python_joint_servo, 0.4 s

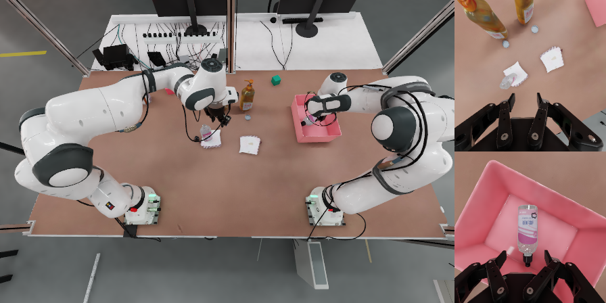R joints 24 12 -21 -137 -4 150 68, 515 -514 98, 5 -11 -99, -87 -50 1, 89. L joints -41 4 -14 -111 1 114 -21, 348 73 298, 0 0 -100, -55 -84 0, 55. Camera -96 14 1051, 36 1 -93, 0 -100 -1
right.servo_j([0.417, 0.201, -0.360, -2.394, -0.075, 2.627, 1.193])
right.gripper.move(0.089)
left.servo_j([-0.708, 0.076, -0.236, -1.938, 0.016, 1.994, -0.359])
left.gripper.move(0.055)

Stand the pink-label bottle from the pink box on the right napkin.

right.servo_j([0.444, 0.194, -0.396, -2.413, -0.167, 2.662, 1.274])
right.gripper.move(0.088)
left.servo_j([-0.708, 0.083, -0.236, -1.930, 0.017, 1.991, -0.352])
